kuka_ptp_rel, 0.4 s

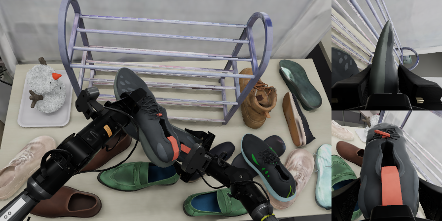R joints 15 61 -29 -94 -21 55, 271 -127 227, 66 60 -45, 75 -53 39, 95. L joints -43 82 -80 14 25 -86, 338 10 415, 75 -56 -35, 9 -44 89, 46. Camera -3 6 1046, 43 -10 -90, -5 -99 9

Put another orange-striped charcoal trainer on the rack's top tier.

R: PTP_REL {A1 -1.11, A2 -4.18, A3 -2.75, A4 3.79, A5 3.24, A6 -10.41}
R: GRIP(54.0)
L: PTP_REL {A1 -0.18, A2 0.41, A3 -0.91, A4 0.35, A5 1.11, A6 -0.52}
L: GRIP(0.0)
